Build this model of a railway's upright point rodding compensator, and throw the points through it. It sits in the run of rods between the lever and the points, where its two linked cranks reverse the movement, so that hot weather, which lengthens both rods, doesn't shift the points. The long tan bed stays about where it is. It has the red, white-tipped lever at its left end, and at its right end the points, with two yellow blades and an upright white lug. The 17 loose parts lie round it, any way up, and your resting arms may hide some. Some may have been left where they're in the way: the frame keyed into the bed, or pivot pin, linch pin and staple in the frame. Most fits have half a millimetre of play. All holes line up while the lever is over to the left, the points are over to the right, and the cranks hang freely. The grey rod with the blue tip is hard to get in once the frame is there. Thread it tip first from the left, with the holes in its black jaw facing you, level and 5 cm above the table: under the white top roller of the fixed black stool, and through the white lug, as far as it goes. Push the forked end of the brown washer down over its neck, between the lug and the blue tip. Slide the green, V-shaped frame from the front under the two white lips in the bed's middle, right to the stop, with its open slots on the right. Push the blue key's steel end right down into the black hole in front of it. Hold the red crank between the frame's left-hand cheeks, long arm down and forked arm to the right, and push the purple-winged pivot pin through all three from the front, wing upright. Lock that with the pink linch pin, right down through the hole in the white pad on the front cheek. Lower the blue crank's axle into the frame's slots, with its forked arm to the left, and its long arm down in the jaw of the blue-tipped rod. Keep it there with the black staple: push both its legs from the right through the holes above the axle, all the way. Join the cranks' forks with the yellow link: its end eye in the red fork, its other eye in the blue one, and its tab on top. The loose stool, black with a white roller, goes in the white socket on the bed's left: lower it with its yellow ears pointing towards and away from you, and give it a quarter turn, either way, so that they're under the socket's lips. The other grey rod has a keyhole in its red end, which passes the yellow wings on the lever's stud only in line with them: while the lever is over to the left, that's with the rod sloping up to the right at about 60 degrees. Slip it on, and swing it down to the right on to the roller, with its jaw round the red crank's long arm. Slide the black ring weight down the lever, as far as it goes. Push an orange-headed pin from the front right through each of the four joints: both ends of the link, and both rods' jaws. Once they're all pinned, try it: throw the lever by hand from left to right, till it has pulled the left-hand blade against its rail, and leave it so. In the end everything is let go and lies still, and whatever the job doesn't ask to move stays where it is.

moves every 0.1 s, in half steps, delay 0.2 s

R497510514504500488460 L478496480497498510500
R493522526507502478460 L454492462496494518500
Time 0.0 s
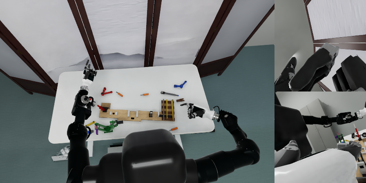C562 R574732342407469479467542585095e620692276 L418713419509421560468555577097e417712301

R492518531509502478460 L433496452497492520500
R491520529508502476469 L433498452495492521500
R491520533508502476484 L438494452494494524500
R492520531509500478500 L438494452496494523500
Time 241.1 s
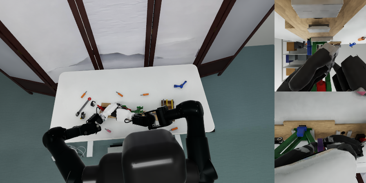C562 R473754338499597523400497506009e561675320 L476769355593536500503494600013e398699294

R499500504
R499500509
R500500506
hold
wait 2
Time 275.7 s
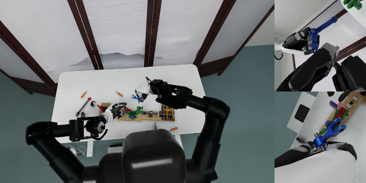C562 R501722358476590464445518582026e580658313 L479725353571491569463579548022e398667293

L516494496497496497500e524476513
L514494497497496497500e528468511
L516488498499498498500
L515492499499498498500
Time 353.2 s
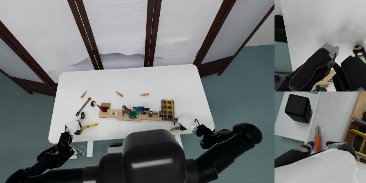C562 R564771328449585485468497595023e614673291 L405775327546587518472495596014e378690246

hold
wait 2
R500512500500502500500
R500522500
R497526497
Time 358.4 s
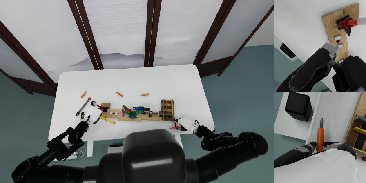C562 R564772328449585486469497595012e619677282 L441752339532594508539480590014e379696257

L549476512512520509491
L559474515514528516491
L546480509510520509491
L546478509512520509491
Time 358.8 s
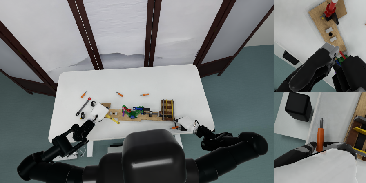C562 R564772328449585486469497595012e619677282 L450749341524596511555477580015e381700263

L552478509514526516491
L564470511517530517491
L562470513518530519491
L559472510520528520491
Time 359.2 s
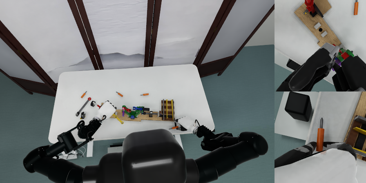C562 R564772328449585486469497595012e619677282 L460745343517597516570477567015e384701271

L555474510520528520491e521470556
L553478506518528521491e521458556
L547468517523526523491
L545472513523524523491
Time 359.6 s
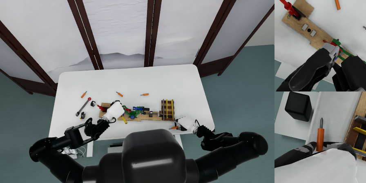C562 R564772328449585486469497595012e619677282 L471742344506596526586482548015e389699282

L543478508521524522491
L539480509522524524491e533426550
L537472514526522525491
L537470514526522525491
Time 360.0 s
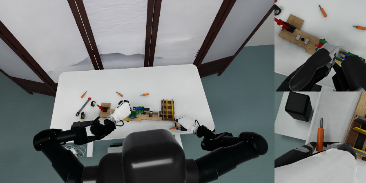C562 R564772328449585486469497595012e619677282 L478739345495592539595492531015e394691292

L536476512526522525491
L535474513526522525491
L534474511526522525491
L532478512526522525491
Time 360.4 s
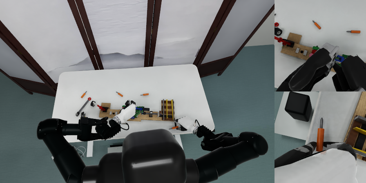C562 R564772328449585486469497595012e619677282 L484736348486582556599506516015e403676300

L531480510524522525491
L531480510524522525491
L529482511526522525491e580434505
L528490507525522527491
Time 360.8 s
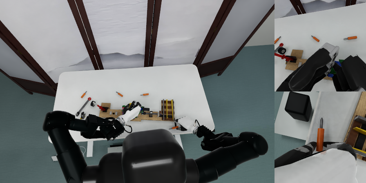C562 R564772328449585486469497595012e619677282 L489733350481568571597523504015e416662304

L529498502519520529491
L520502501511512517491
L513504502506508511491
L509510501506508511491e553478493
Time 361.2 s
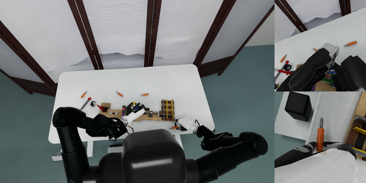C562 R564772328449585486469497595012e619677282 L493732352481554582592540495015e430653304

L511510500506510511491e557478492
L516508498507510512491
L513510500507508512491
L506510500503506509491
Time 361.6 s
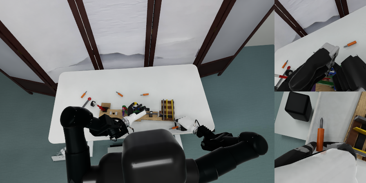C562 R564772328449585486469497595012e619677282 L495734352482549585588547492015e439650303

L502506499
Le513494495
Le511494496
hold
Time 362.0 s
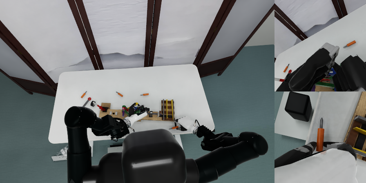C562 R564772328449585486469497595012e619677282 L496736352482546587586551490015e442649303

hold
hold
L500506500
L499512498
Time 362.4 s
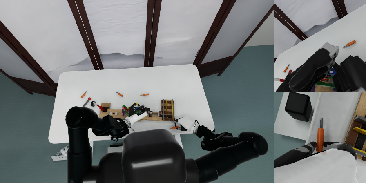C562 R564772328449585486469497595012e619677282 L496736352483546587585551490015e443649303

L501516497
L501516497499498503491
L499510498
L501506497
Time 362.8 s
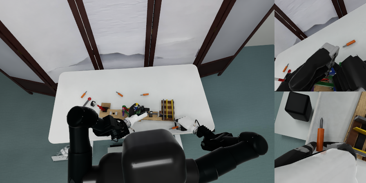C562 R564772328449585486469497595012e619677282 L496738352482546587585552491015e444650304

hold
hold
L501506497
L503510497
L504512499
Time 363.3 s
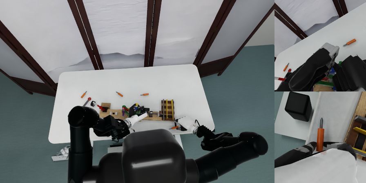C562 R564772328449585486469497595012e619677282 L496738352481546587585552491015e445651304

L504512499
L501510497
L499506496
L497506497
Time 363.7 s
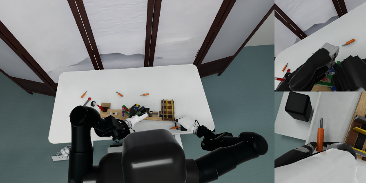C562 R564772328449585486469497595012e619677282 L497740352482546587585552491015e446653305

L497506499
L497506499
L497504497
L497504497
L497504499
L497504499
L497504499
L497504499
L497504499
L497502499
L497502499
L497510499
L499514498
L499516498
L496508501
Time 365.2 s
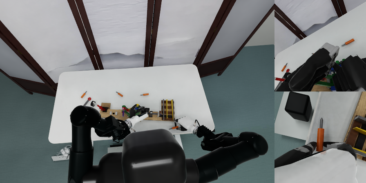C562 R564772328449585486469497595012e619677282 L498741351482546587585551490015e446654305

L497502503
L497500503
L497500503
L497500503
L497498503
hold
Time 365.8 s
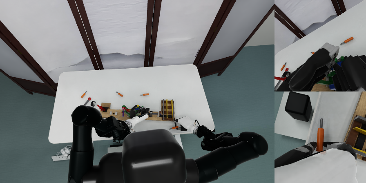C562 R564772328449585486469497595012e619677282 L498742351482547587585552490015e447655306

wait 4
L501502502
L503506501
L503510501
L504512499
L505508496
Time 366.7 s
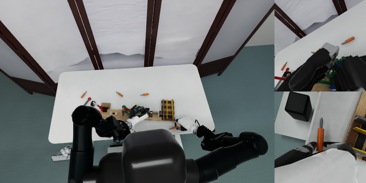C562 R564772328449585486469497595012e619677282 L497743352481546587585552491015e447655306

L505502496
L506502498
L506502498
L505500496
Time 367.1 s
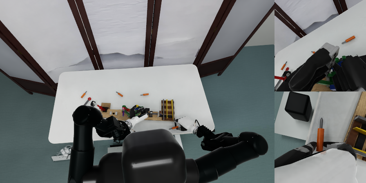C562 R564772328449585486469497595012e619677282 L497744352480546587585552491015e447656307

L505500496
L506500498
L504500499
hold
L502504499
L502508499
L502506499
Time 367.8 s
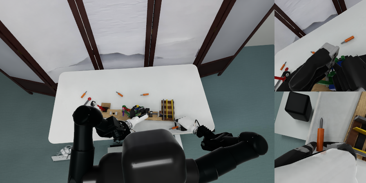C562 R564772328449585486469497595012e619677282 L498744351481546587585552491015e447657307

hold
hold
hold
R486490503488506509493
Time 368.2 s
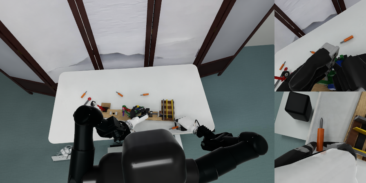C562 R564772328449585486469497595012e619676282 L498745351481546587585552491015e447657307

R474480505477510519493
R466472511475510524493
R467476510474510522493
R467480508476510522493
R466482506474510522493
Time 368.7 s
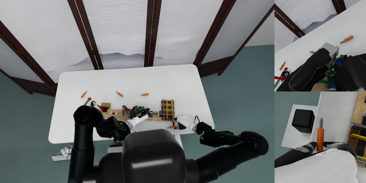C562 R560769329437574476476511597012e618676282 L498745351481546587585552491015e447657307

R465484504474510522493
R466484506474512522493
R465488502474510522493
R465490502474510522493
